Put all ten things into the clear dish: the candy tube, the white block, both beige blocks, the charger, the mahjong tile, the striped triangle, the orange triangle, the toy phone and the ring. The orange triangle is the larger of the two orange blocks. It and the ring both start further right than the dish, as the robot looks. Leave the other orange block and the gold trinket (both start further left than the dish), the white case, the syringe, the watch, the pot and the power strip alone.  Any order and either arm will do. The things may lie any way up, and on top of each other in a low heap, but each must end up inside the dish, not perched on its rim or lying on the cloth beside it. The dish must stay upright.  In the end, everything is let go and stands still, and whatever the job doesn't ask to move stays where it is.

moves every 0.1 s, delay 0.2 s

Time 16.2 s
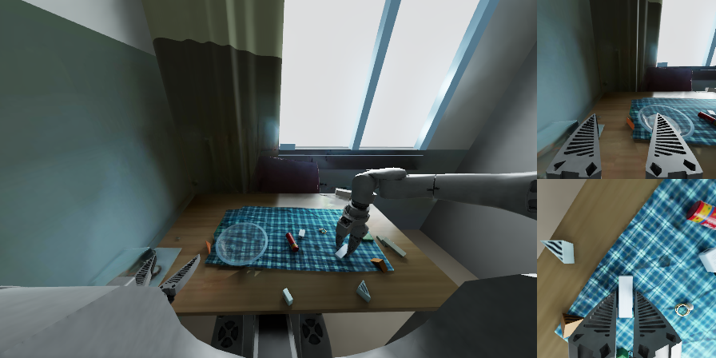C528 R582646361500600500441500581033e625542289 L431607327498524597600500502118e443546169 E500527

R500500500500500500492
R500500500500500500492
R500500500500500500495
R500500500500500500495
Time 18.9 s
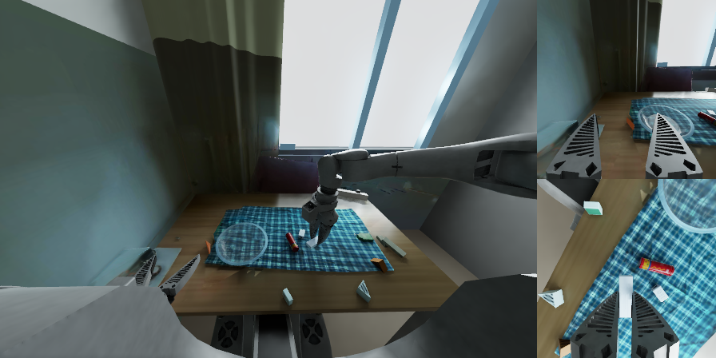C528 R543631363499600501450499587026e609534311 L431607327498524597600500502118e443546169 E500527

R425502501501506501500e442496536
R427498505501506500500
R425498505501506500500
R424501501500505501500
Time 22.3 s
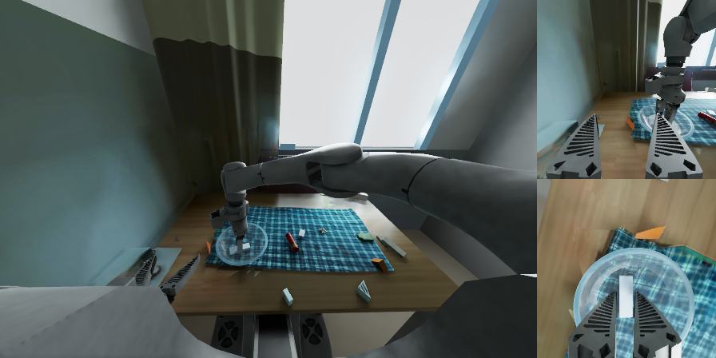C528 R469644364497600502468497595036e541542324 L431607327498524597600500502118e443546169 E500527

R503458501
R519460506500496500500
R534467510500492500500
R553481515500486499500
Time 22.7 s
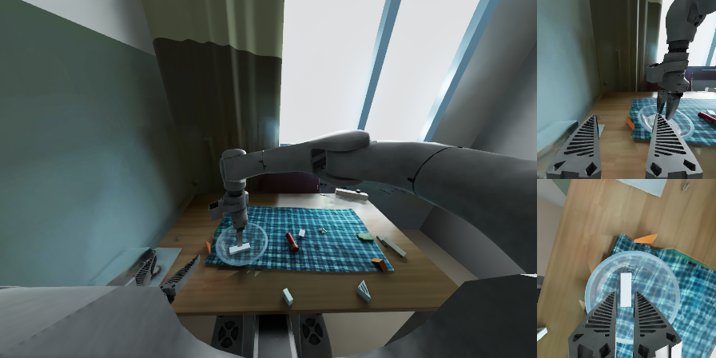C528 R471631365497600502466497594036e547535327 L431607327498524597600500502118e443546169 E500527

R565490518500481499500e562469506
R570495520500477499500e564470500
R567492520500476500500
R568494520500475500500
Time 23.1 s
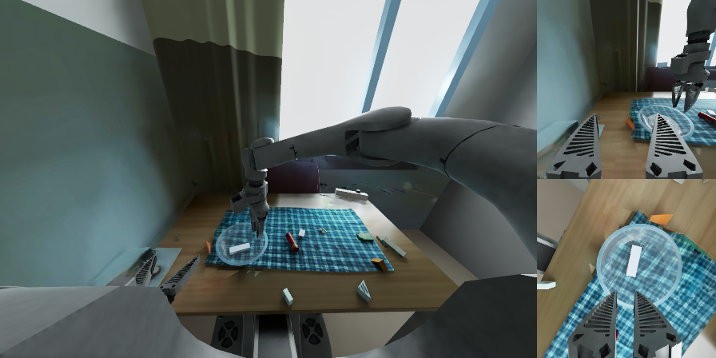C528 R494627371498600501443498582036e567525330 L431607327498524597600500502118e443546169 E500527

R569496519500474500500
R569503517500476499500
R568509517499478499500e529496489
R555516514499483499500e517500492
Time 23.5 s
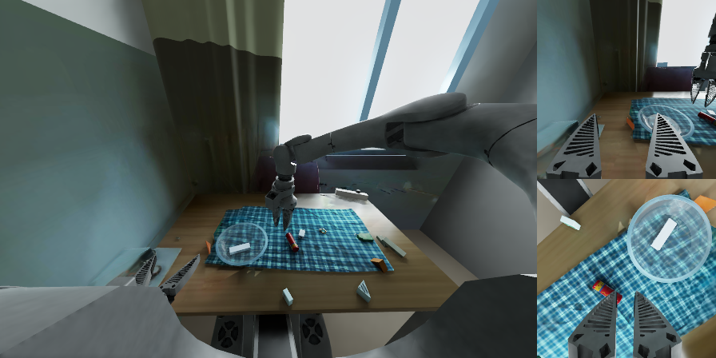C528 R521627379499600501417499556036e585521327 L431607327498524597600500502118e443546169 E500527

R541516514501487500500
R527517507500492500500
R519516502499496500500
R509509501
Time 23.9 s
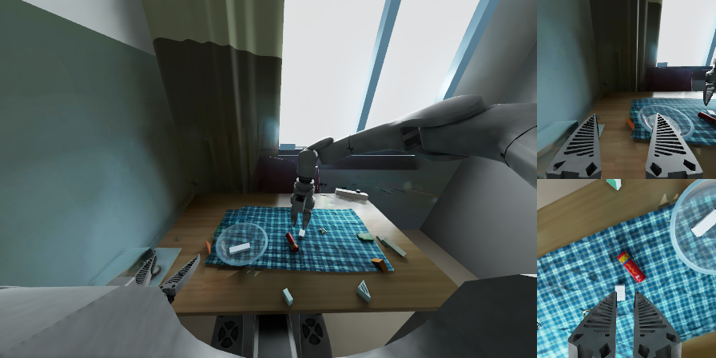C528 R539634384500600500408500538036e591522324 L431607327498524597600500502118e443546169 E500527

R504504500
hold
hold
hold
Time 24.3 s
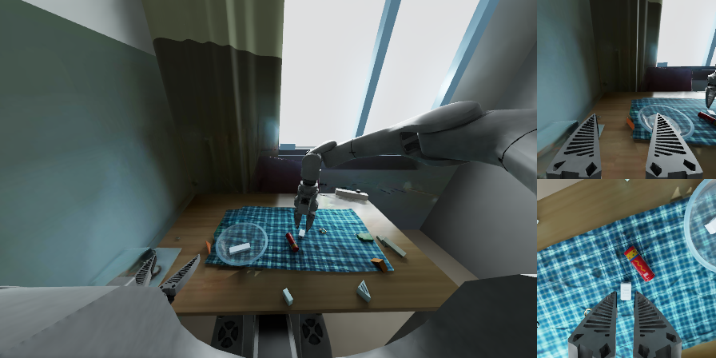C528 R541636384500600500407500537036e592525324 L431607327498524597600500502118e443546169 E500527

R500508500500500500510
R500515500500500500510
R500518499500500500506
R500517499
R500514499
R500511500
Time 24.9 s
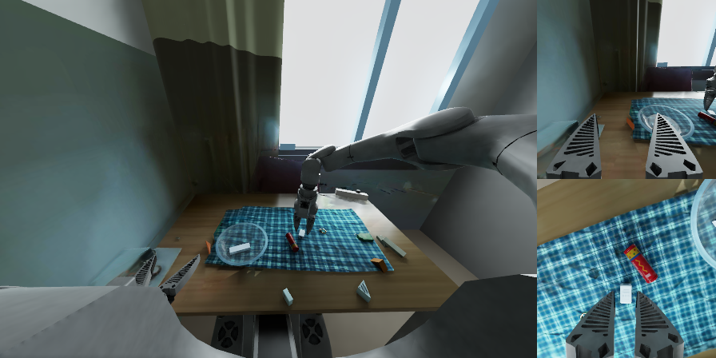C528 R541642384500600500407500537045e591527324 L431607327498524597600500502118e443546169 E500527

R500507500
R501505500
R501503501
hold
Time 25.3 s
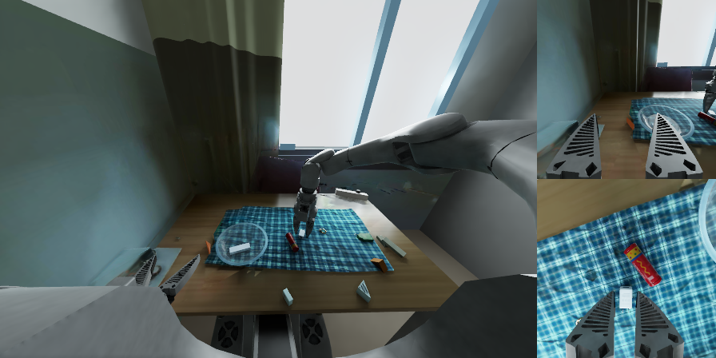C528 R541645384500600500407500537045e591529324 L431607327498524597600500502118e443546169 E500527

hold
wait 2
R500500501500500500495
R500500501500500500495
R499500500500500500492
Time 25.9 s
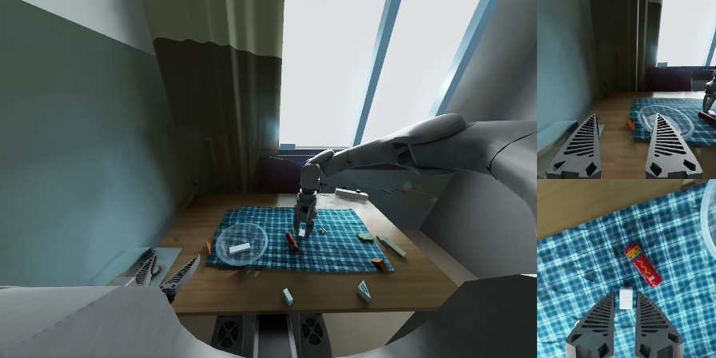C528 R542646384500600500407500537044e590529324 L431607327498524597600500502118e443546169 E500527

R499500499500500500492
R499499499500500500492
R500499499500500500492
R500499500500500500492
